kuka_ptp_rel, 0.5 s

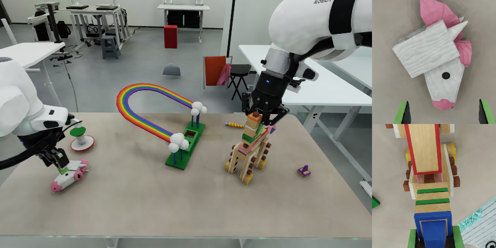R joints 17 -19 2 -130 17 105 62, 386 -211 219, -18 19 -97, -72 -69 0, 36. L joints 7 -33 -11 -162 -7 130 33, 338 395 85, 1 0 -100, -45 -89 0, 64. Camera -69 1 584, 79 -2 -61, -1 -100 2

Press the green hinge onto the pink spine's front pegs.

R: PTP_REL {A1 0.05, A2 0.68, A3 0.14, A4 -0.21, A5 0.08, A6 0.87, A7 -0.12}
R: GRIP(0.4)
L: GRIP(63.6)
